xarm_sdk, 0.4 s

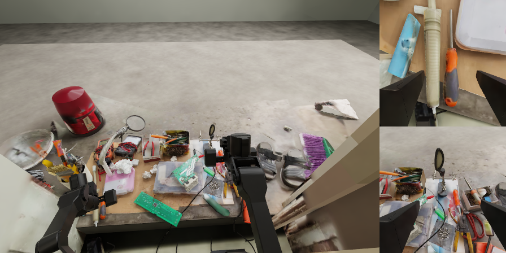R 350 -226 297, 80 2 -60, 1 -100 -2, 86. L 257 335 51, 28 9 -95, 31 -95 0, 71. Camera -47 -62 858, 70 -4 -72, -5 -100 0
right.set_servo_cartesian([350.5, -225.6, 297.5, -178.4, -52.8, -0.7])
right.set_gripper_position(850)
left.set_servo_cartesian([256.7, 335.3, 50.9, -179.9, -17.5, 18.1])
left.set_gripper_position(703)

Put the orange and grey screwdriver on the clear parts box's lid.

right.set_servo_cartesian([350.5, -225.7, 297.3, -178.5, -52.8, -0.7])
left.set_servo_cartesian([265.6, 330.8, 43.6, -180.0, -17.9, 18.1])
left.set_gripper_position(289)
